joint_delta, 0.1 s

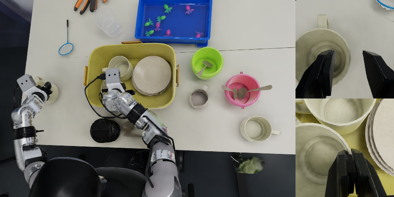R joints -64 1 39 28 86 42 -72, 335 52 78, 52 6 -85, 13 -99 0, 7. L joints -29 58 2 20 -74 50 26, 338 379 101, 61 30 -73, 46 -89 2, 34. Camera 149 -200 874, 16 18 -97, 1 -98 -18

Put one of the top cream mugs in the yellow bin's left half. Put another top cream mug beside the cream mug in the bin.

R486535515563464455531493
